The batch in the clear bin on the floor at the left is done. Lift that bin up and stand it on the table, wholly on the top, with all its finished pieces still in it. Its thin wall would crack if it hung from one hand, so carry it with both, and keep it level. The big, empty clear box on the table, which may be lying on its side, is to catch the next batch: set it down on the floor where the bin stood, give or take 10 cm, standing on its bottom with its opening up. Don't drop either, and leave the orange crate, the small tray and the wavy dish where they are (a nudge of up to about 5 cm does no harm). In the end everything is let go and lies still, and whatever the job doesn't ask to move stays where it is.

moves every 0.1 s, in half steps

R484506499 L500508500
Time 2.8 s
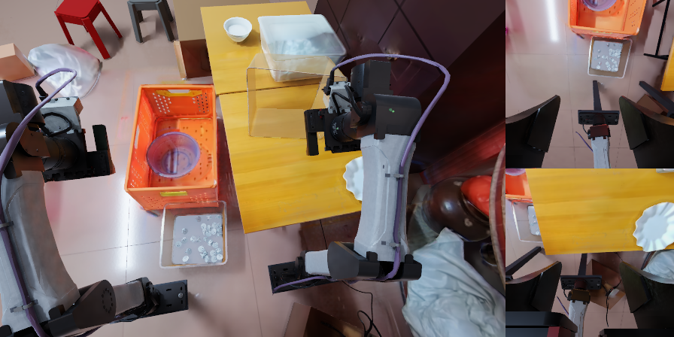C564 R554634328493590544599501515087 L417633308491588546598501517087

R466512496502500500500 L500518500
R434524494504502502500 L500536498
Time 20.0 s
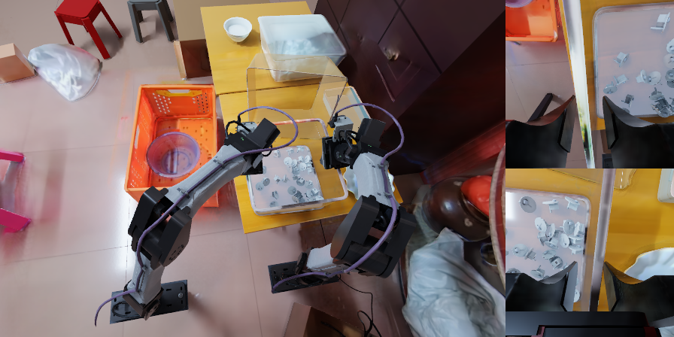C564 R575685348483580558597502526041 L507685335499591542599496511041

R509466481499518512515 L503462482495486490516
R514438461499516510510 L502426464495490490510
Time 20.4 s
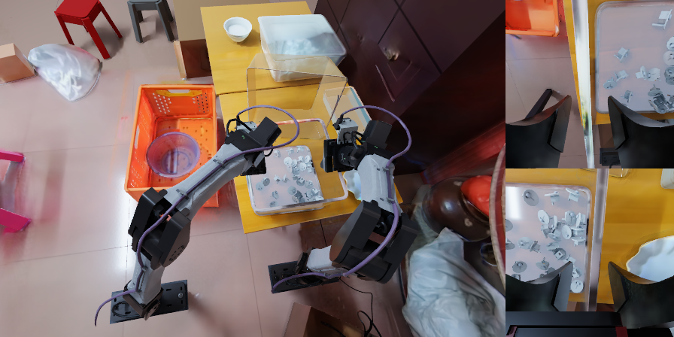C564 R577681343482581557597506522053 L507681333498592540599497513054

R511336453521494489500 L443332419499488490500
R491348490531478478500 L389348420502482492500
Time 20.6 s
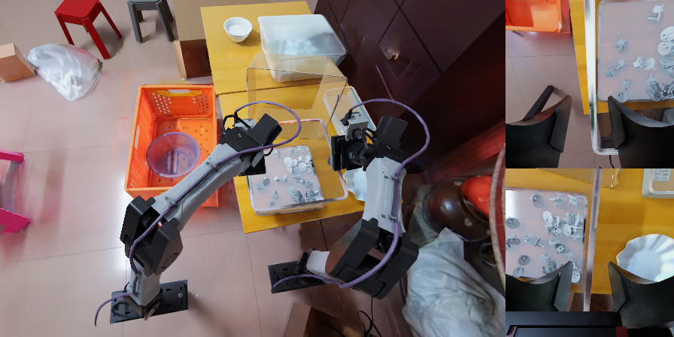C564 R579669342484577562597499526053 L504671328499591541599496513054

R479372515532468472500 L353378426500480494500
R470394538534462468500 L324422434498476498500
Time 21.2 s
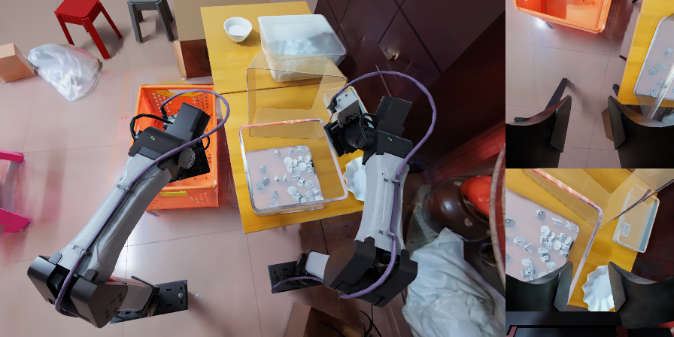C564 R572650352479565573577465553053 L463657319489591541595497531054

R475380580556456459500 L338458437496492498500
R471402584556456459500 L342460435496492498500
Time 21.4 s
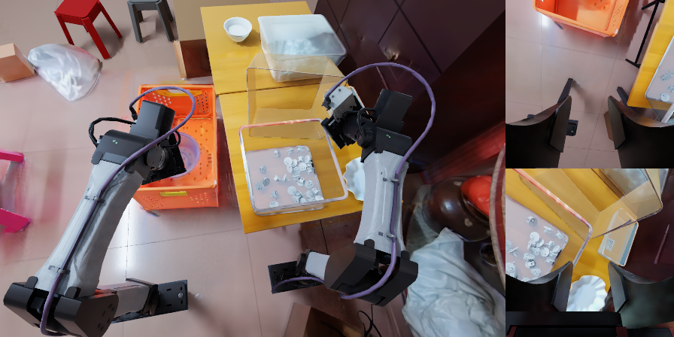C564 R570644357476558577566451557053 L448654316487591540593498536054

R467418590556454459500 L348464435496494498500
R464444596554454459500 L352466435496496496500
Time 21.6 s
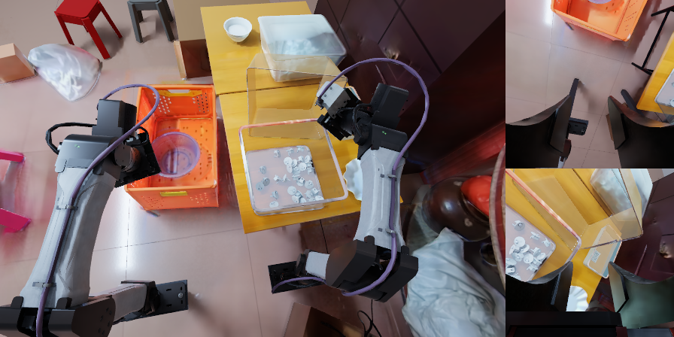C564 R567640363471553580552439559053 L434652313483591539591499541054

R462458602556454459500 L356468434496498496500
R460470603556454459500 L360464436498500496500
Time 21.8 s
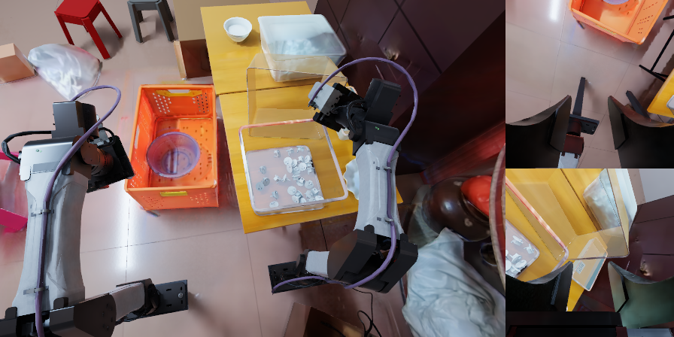C564 R564640371466547581537427558053 L420652309481592535589501546054

R458478601556454461500 L364456444502500498500
R461476590552458465500 L365450454504502498500
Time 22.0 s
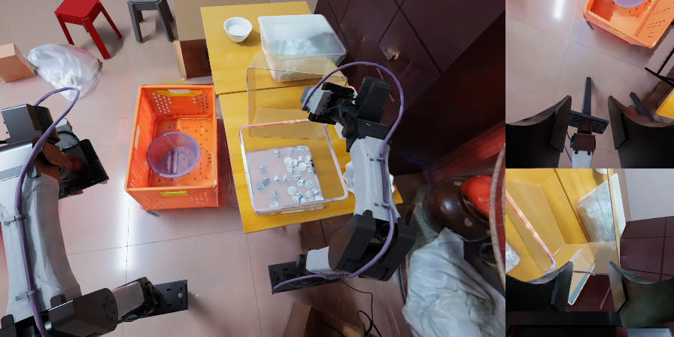C564 R561641378460542581522419553053 L406649305478591535587502550054

R465472580548462467500 L365456460504502498500
R472468562541470476500 L380468465502502496500
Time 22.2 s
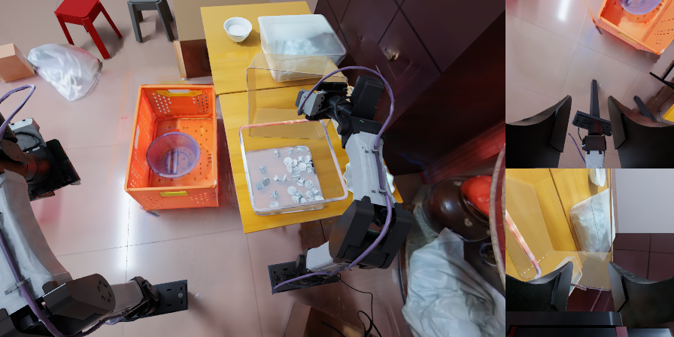C564 R559643384455539580510413548053 L393646302476591534585503552054

R477464549535476480500 L396470468502502494500
R486456533527486490500 L430472476504504494500
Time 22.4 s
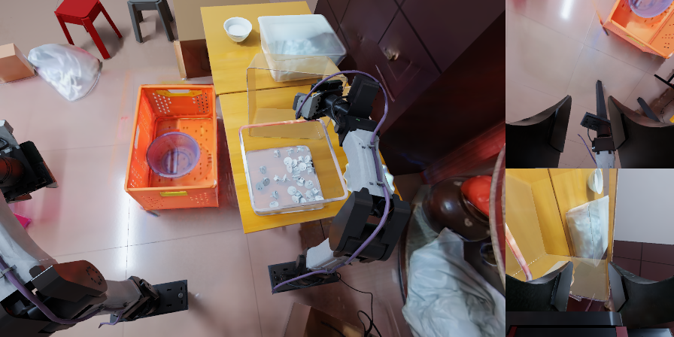C564 R557644387452537579502410544053 L382645300475591533584504554054

R493452520520492497500 L453472481506504494500
R497450514516498501500 L489478485506504494500
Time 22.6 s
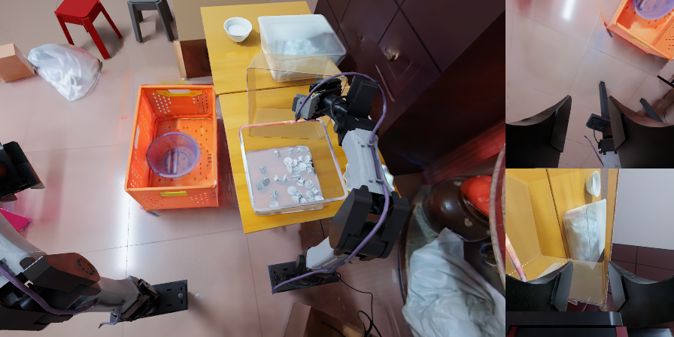C564 R557644388450536579499409541053 L377645298475591532584504553054

R499452512512500503500 L508480492506504492500
R501458510510502503500 L518484495506502492500
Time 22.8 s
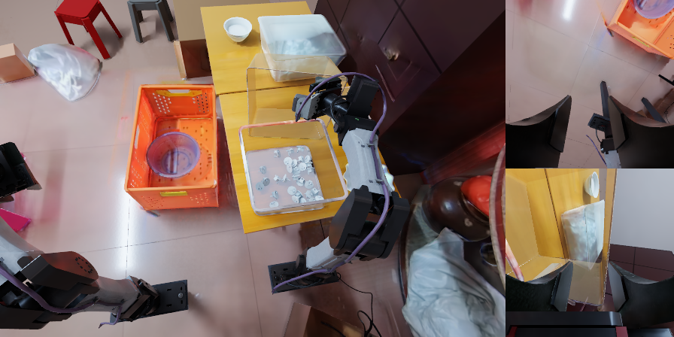C564 R556643388450535579498408540053 L376644298475591532585504552054

R501460510510502503500 L518482497506502492500
R500466508508502504500 L516484497508500494500
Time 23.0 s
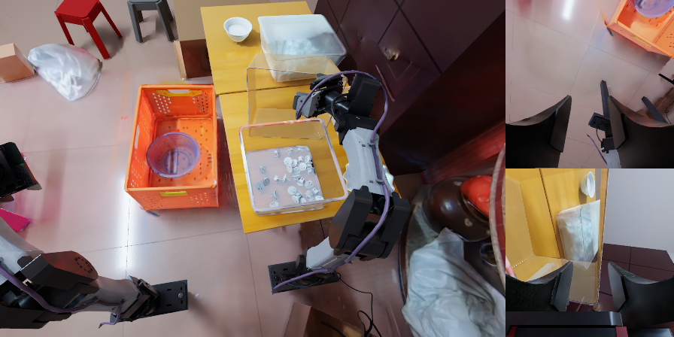C564 R556640389450533580498407537053 L377644298476591533586504552054

R500478504504502506500 L516484497508500494500
R500490502 L512486495506498494500
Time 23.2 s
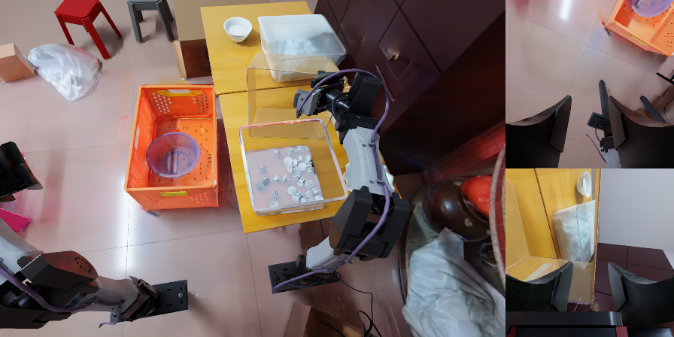C564 R556638389450531581499407536053 L378644298478592534586502551054

L510486495506498496500
L506488498
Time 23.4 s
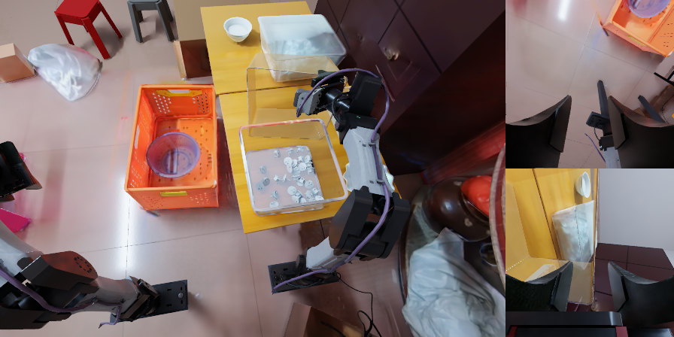C564 R556638389450531581500407536053 L378643298479591535586500551054

L506496498
L504498498
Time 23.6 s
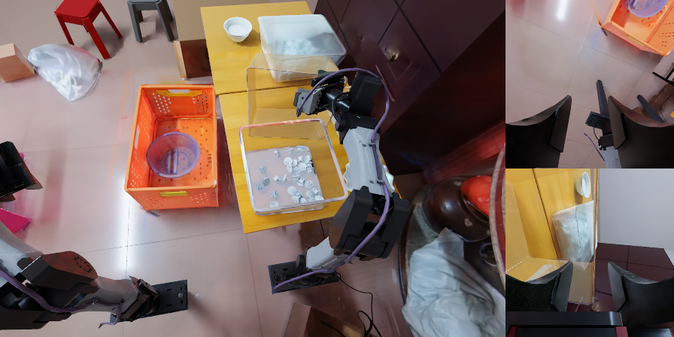C564 R556638389450531581501407536053 L378643298480591535586500551054

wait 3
R494504508
R487506519
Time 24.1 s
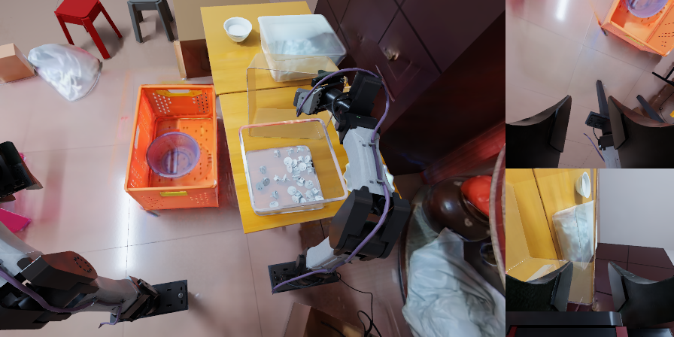C564 R556638390450530581501407536053 L378643298480591535586499551054

R476514537
R471522554
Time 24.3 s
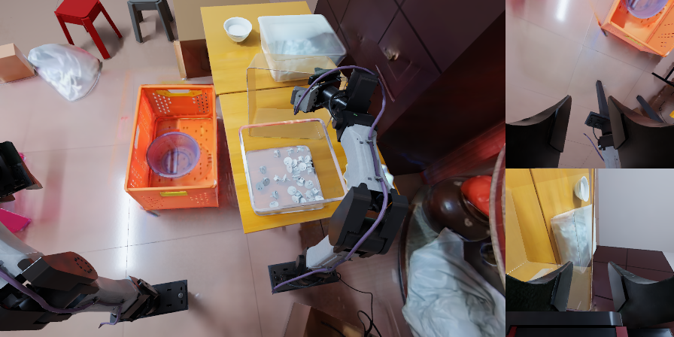C564 R553638392448530580500406535053 L379642298479591536586499552054

R470532566
R472534574498508496500
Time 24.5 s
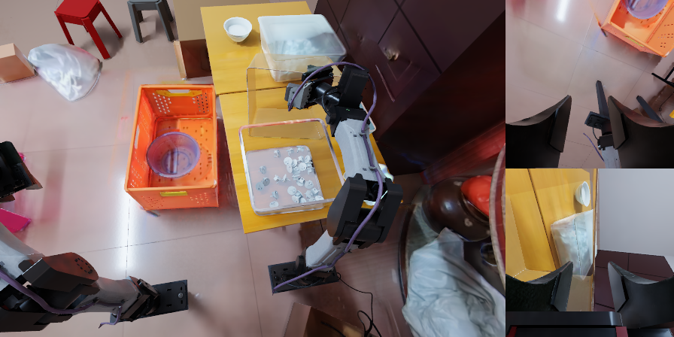C564 R549641397446530579500407536053 L379642298479591536586499552054

R476530574498508496493 L498504500
R478526571500510496493 L498502500
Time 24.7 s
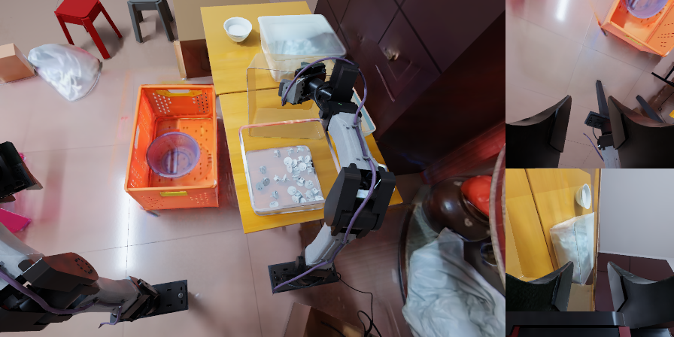C564 R545643403446531578500407536049 L379642297479591536586499552054

R489522557500510498487 L496502502
R495522544500510498491
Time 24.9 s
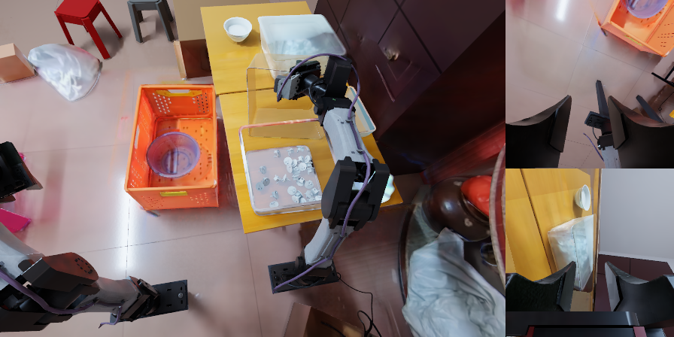C564 R543644407446530578500407536042 L379642297479591536586499552054

R506516530500510498491
R511510519500510496500
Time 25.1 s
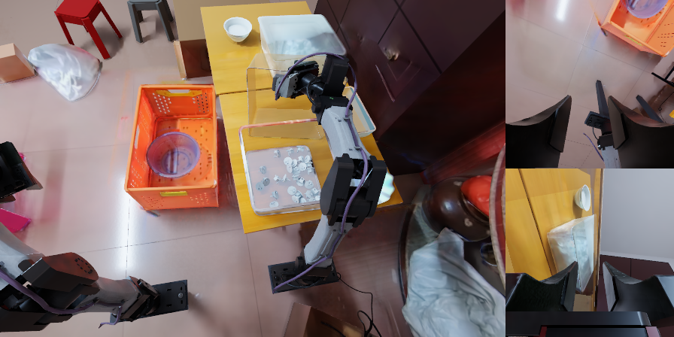C564 R542645408446530578500407536037 L379642297479591536586499552054

R513508513500510496491
R511508511500508496493
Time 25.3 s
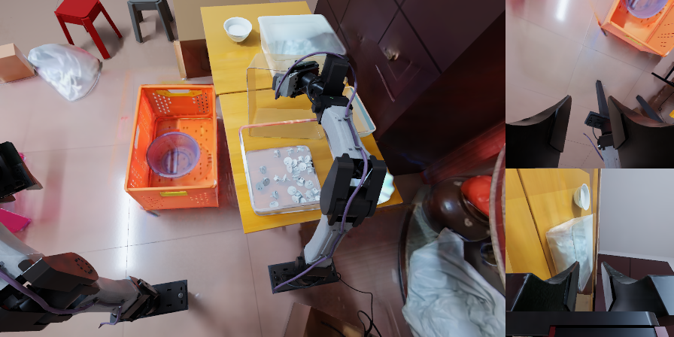C564 R542644409446530579500407536031 L379642297479591536586499552054

R511512509498508498488
R511512509498508498492
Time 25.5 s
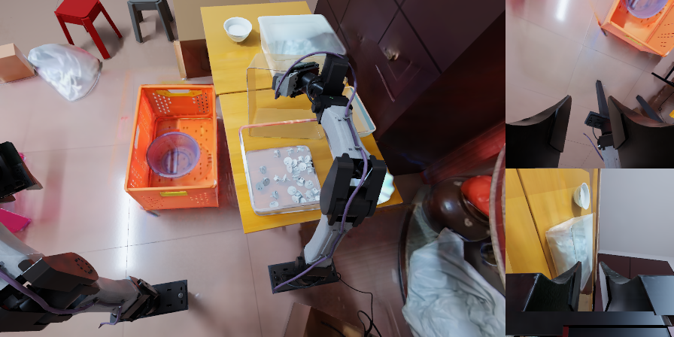C564 R543644409447530579500407536024 L379642297479591536586499552054

R509512510498506498474
R506508508498504498478
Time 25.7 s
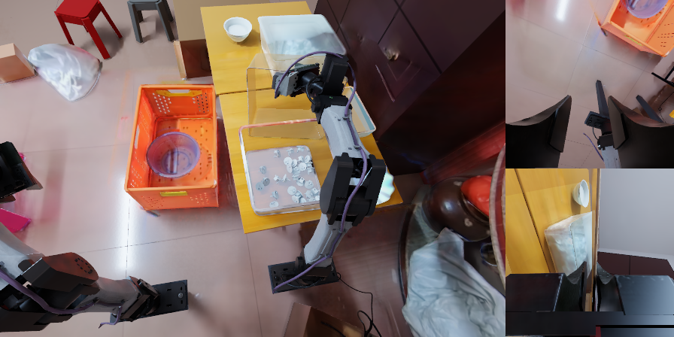C564 R543644410448530580500406535008 L379642297479591536586499552054

R504510502498502498490
R502514500496502498495
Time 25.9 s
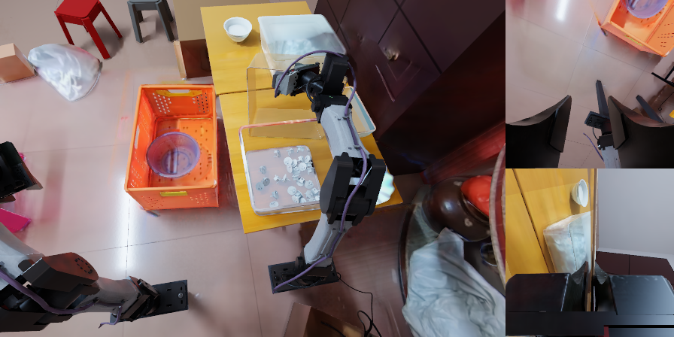C564 R543644410449530581501406535006 L379642297479591536586499552054

R500504498496500498495
R498496498496500498495
R492480502
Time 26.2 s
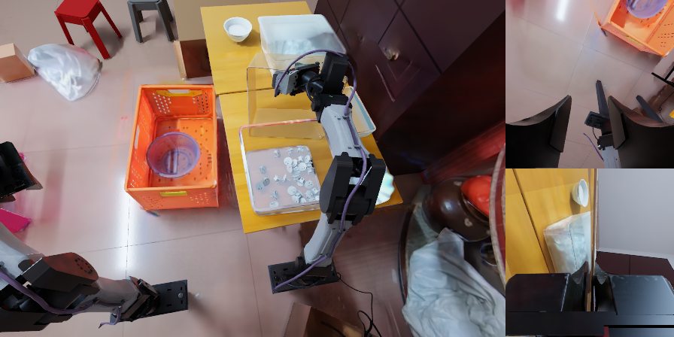C564 R543644410449530580501407536006 L379642298479591536586499552054

R486466509
R481454511
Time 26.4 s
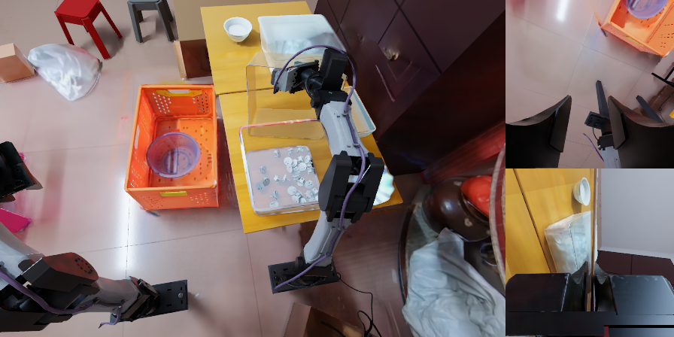C564 R543643412450533580501408538006 L379642298479591536586499552054

R477442513
R477436509
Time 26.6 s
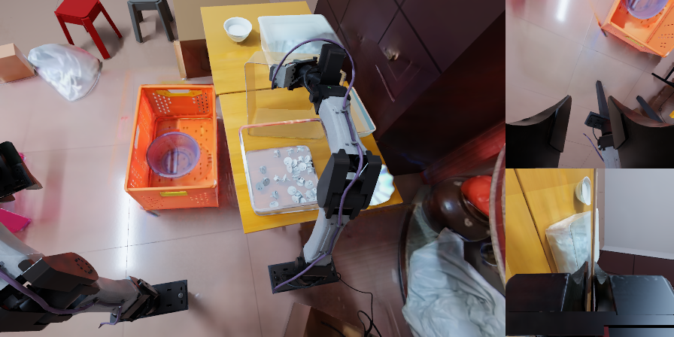C564 R541643413451536579500409541006 L379642298479591536586499552054

R478430507508498502495
R486432501512498501495
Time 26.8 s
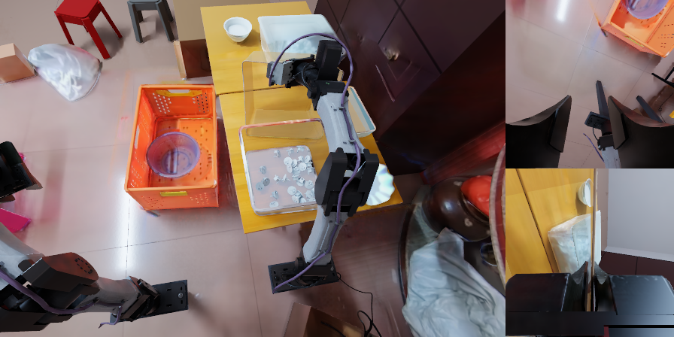C564 R540643414451538578500410544006 L379642298479591536586499552054

R494432500516498501495
R498432500518498501495
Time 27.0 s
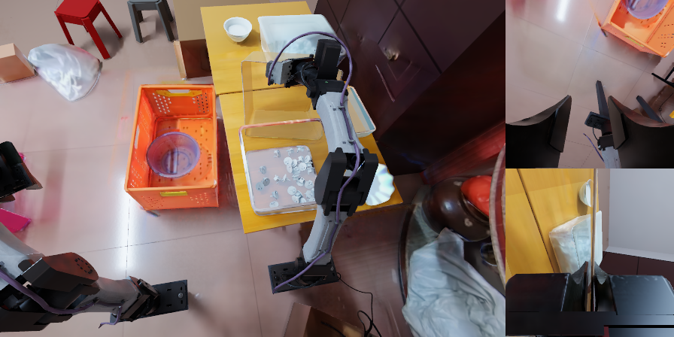C564 R539643414451538578501410544006 L379642298479591536586499552054

R498432500520496499495
R498432500520496499495
R498432500520496499495
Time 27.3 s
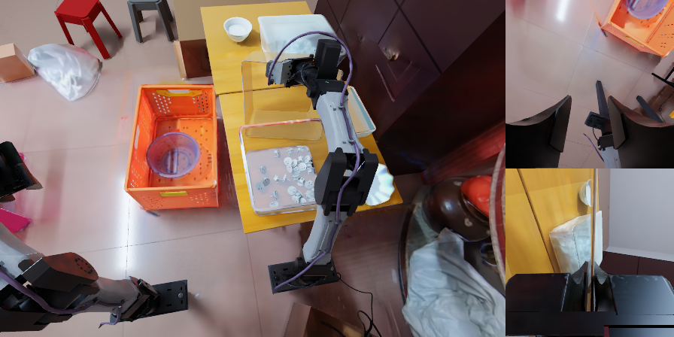C564 R539643414451538578501410544006 L379642298479591536586499552054

R500434500518498501495
R498438500518498501495
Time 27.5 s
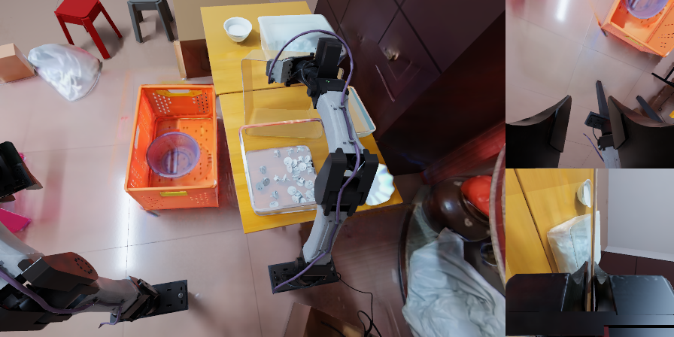C564 R539641414451537579501410543006 L379642298479591536586499552054

R498448498516498501495
R498456498514498499495
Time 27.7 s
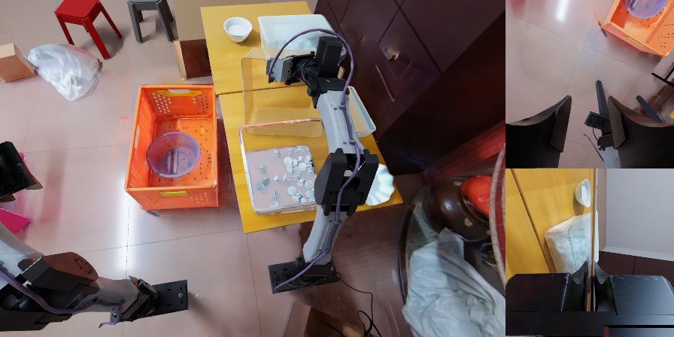C564 R539640414451536579501409542006 L379642298479591536586499552054

R498460496512498499495
R500464496510498499495
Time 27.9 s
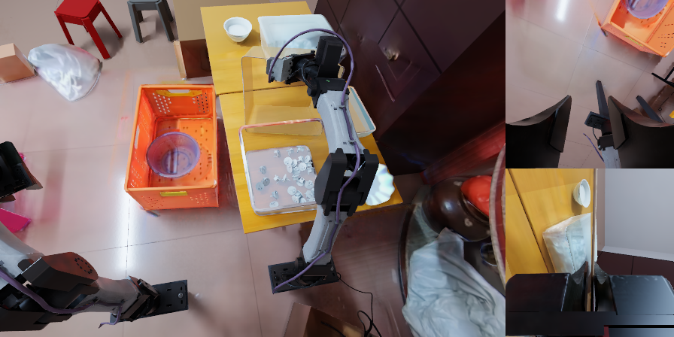C564 R539639415451535580501409541006 L379642298479591536586499552054

R498468494508498500495
R498470494508498500495
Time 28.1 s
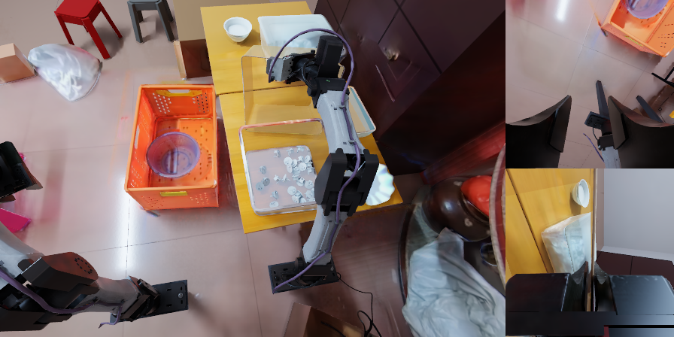C564 R539638415451534580501408540006 L379642298479591536586499552054

R500474494506498500495
R500478494
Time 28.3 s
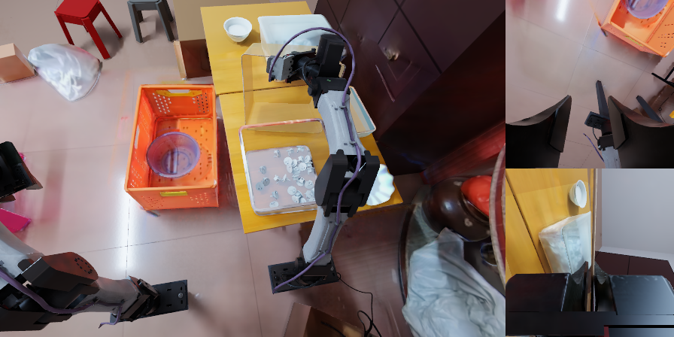C564 R539636414450533580500408538006 L379642298479591536586499552054

R500490498
hold
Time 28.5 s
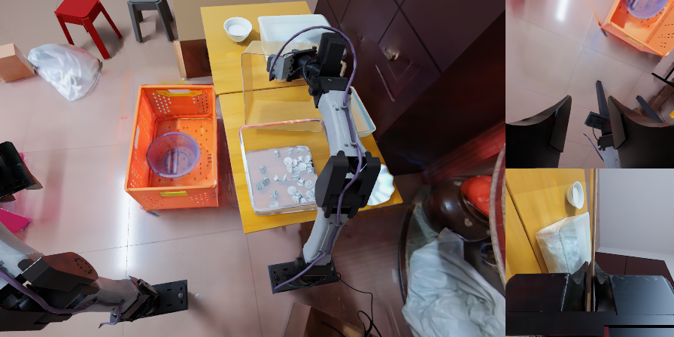C564 R539634414450532580500407537006 L379642298479591536586499552054

R500506502
R500510502
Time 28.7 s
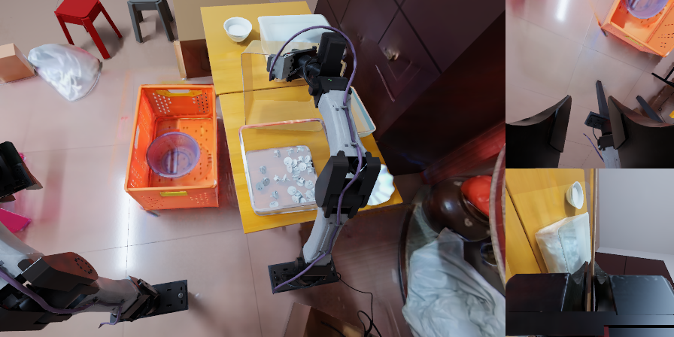C564 R539634414450532580500407537006 L379642298479591536586499552054

R500510502
R502510502
R502508502
R500508502
R500508502
R500510502
